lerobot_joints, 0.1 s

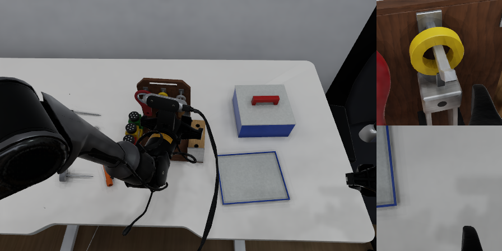R joints -21 68 -23 16 30 -33, 206 -353 157, 33 0 -94, -1 -100 0, 36. L joints -50 128 -52 -43 -55 16, 395 20 122, 90 -22 -38, -24 -97 -1, 31. Camera 9 -10 634, 56 1 -83, 2 -100 0
{"right_j1.pos": -20.7, "right_j2.pos": 68.4, "right_j3.pos": -22.7, "right_j4.pos": 16.5, "right_j5.pos": 30.3, "right_j6.pos": -32.9, "right_grip.pos": 36, "left_j1.pos": -50.1, "left_j2.pos": 128.3, "left_j3.pos": -51.8, "left_j4.pos": -43.4, "left_j5.pos": -55.1, "left_j6.pos": 16.1, "left_grip.pos": 31}

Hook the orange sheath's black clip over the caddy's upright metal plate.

{"right_j1.pos": -20.7, "right_j2.pos": 68.4, "right_j3.pos": -22.7, "right_j4.pos": 16.5, "right_j5.pos": 30.3, "right_j6.pos": -32.9, "right_grip.pos": 37, "left_j1.pos": -51.3, "left_j2.pos": 126.9, "left_j3.pos": -49.9, "left_j4.pos": -44.4, "left_j5.pos": -55.4, "left_j6.pos": 15.9, "left_grip.pos": 32}
